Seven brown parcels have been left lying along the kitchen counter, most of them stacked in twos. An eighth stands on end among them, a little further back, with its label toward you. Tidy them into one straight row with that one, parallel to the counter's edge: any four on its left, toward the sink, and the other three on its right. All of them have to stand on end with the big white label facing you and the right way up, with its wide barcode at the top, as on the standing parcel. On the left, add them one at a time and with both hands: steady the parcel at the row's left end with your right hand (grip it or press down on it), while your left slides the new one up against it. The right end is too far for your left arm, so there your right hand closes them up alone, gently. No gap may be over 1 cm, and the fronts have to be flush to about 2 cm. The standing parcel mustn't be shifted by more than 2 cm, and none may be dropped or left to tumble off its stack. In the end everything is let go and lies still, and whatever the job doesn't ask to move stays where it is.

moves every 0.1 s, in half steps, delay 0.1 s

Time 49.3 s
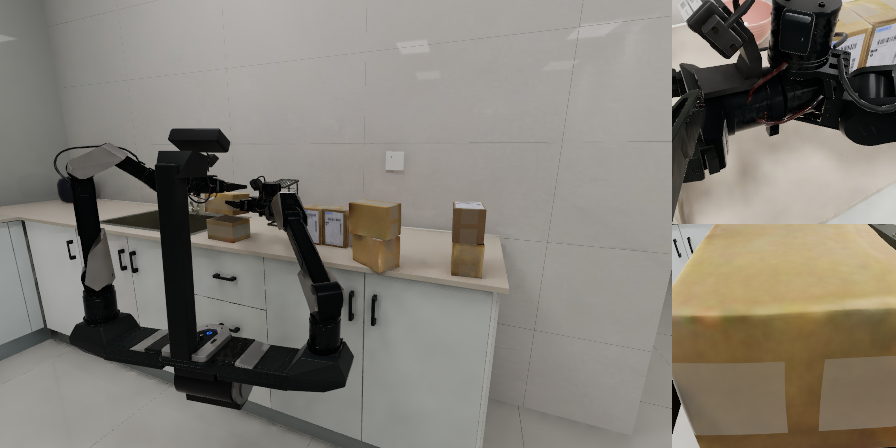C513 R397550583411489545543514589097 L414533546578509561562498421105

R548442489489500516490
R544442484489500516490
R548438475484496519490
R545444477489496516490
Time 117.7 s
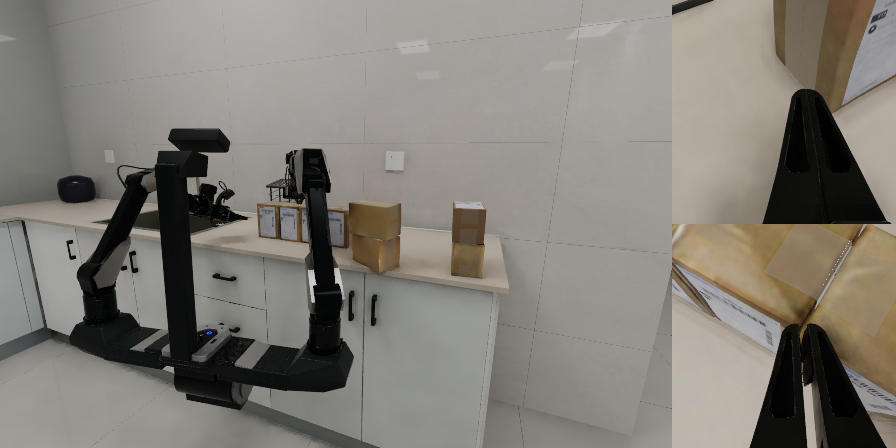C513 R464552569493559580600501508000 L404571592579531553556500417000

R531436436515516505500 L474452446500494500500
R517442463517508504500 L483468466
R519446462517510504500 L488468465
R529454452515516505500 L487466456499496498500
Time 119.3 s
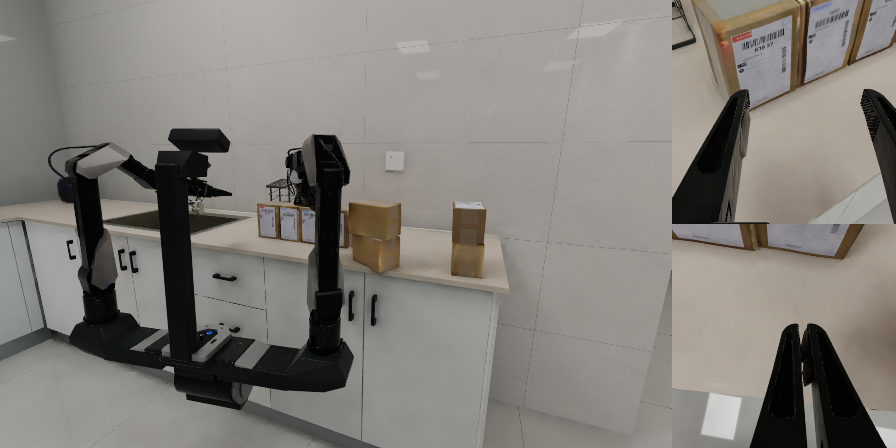C513 R485554529528563573594497467000 L399541558580522555557500417075

R535484446514522500500 L482448448510500496531
R519476470515512502500 L486462466510500496517
R521478473517514501500 L487466468507498496505
R531484462521522499500 L486462462506498494500
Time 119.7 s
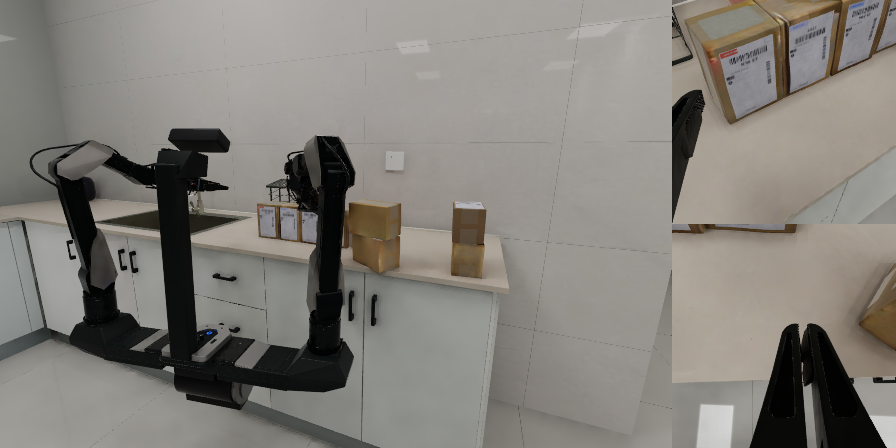C513 R491557519539561569589494455000 L397534550581518555556502417105

R535488455521522499500 L485446453509498492500
R519480477518512503500 L488464472506498494500
R518478484518510503500 L493476481501498494500
R524480485520514502500 L493480485500496496500
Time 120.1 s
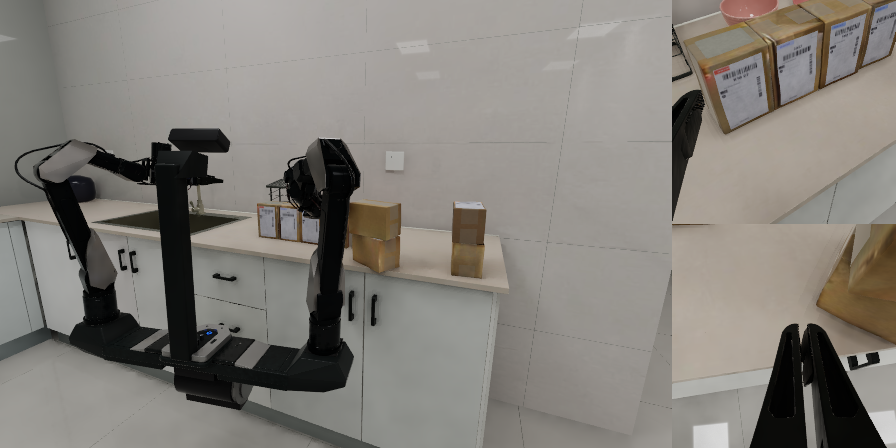C513 R497560512549558565583492445000 L396527543582513555556502417105

R524482485520516502500 L493474481503498493500
R520480490520512502500 L492474484503498493500
R515478493518510503500 L492482491501496494500
R514476500518510506500 L493488497
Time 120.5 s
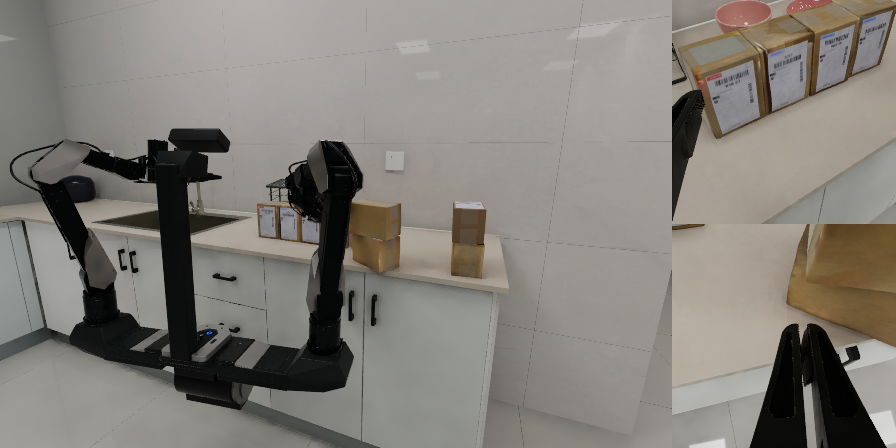C513 R501561507556554563578492438000 L395523540583509555556501417105

R514474508518508506500 L494494501
R515474509518510506500 L495498503
R515472509519510507500 L495498503
R514472510518510506500 L493498504
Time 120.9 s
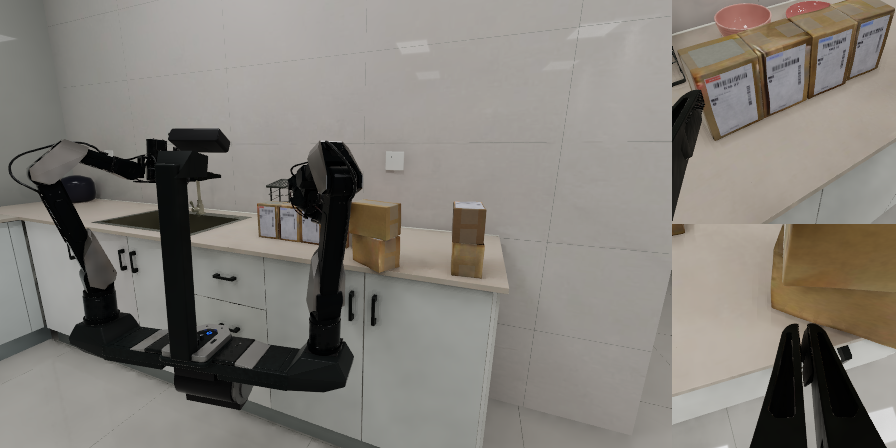C513 R504562506559554560574493434000 L395523539583509555556501417105

R512474512518508506500 L493498504
R505474511518504506500 L495498503
R500474512515502505500 L495498503
R498472513515500505500
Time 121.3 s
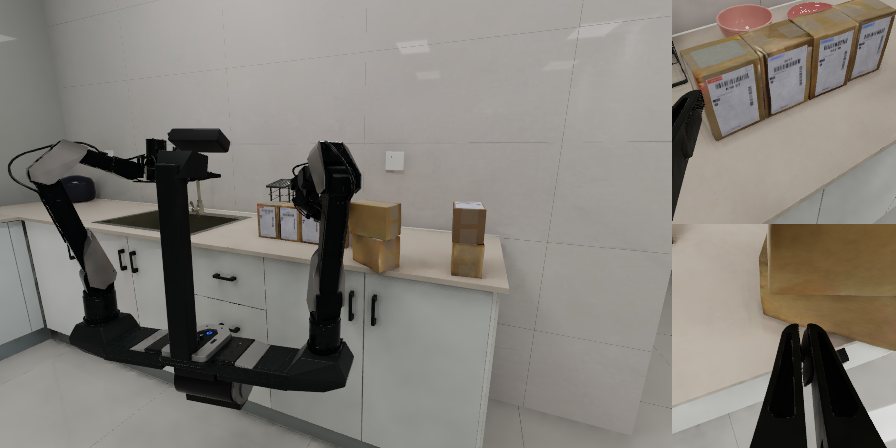C513 R506562506561553559572494431000 L395522539582509556556501417105

R498472513517500504500
R500472512518502506500
R500478507512502504500
R500486504507500503500
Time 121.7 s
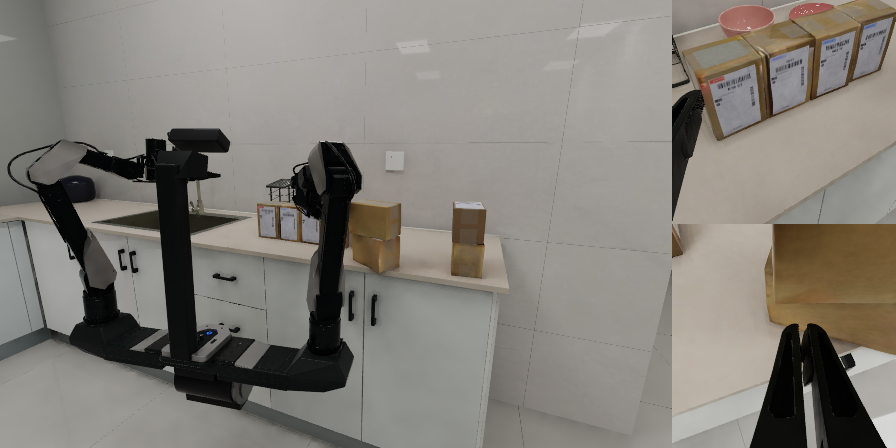C513 R506559507560551562572498431000 L395522540582508556557501418105

R499492503
hold
hold
hold
